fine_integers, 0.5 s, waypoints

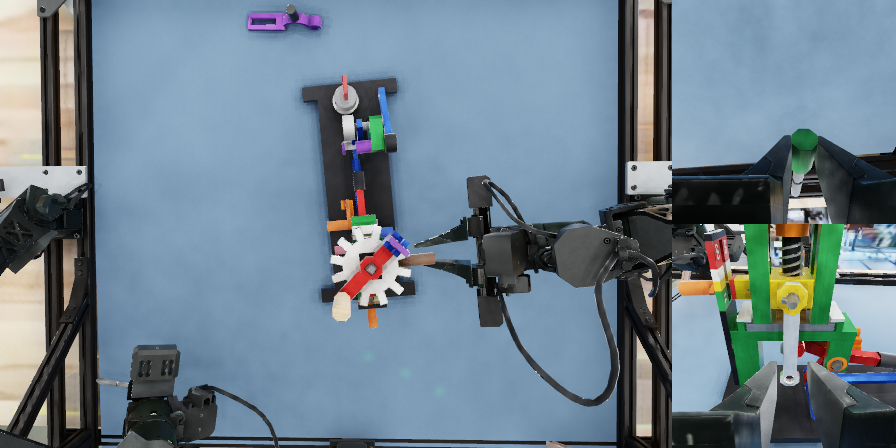R -47 -99 123, -9 96 -26, 100 10 1, 17. L -263 312 60, 6 45 -89, -99 13 0, 13. Camera 4 2 697, -2 3 -100, 0 -100 -3
-4722,-9867,12288,-13138,-14565,-10217,1739,-26295,31163,5973,-18131,20703,4350,1350

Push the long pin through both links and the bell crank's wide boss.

-4722,-9867,12287,-13119,-14558,-10231,1690,-23338,27635,4976,-12555,25696,2782,0
